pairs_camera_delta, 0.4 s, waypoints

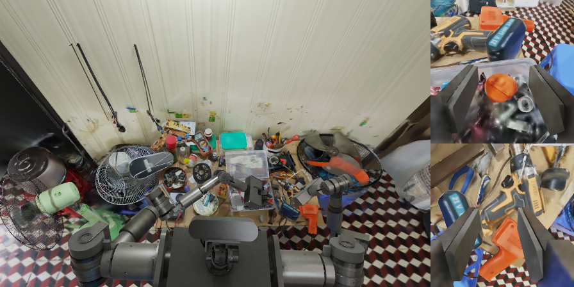R 431 258 1192, -2 28 96, 79 -58 19, 26. L 289 301 1233, 81 45 37, -15 77 -62, 37. Camera 1330, 3 -55 -83

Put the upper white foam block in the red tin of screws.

R: position x=+0 y=+0 z=+0 grip=-1 | L: position x=-5 y=-10 z=-16 rotation rx=-0.2 ry=-0.1 rz=+0.1 grip=+13
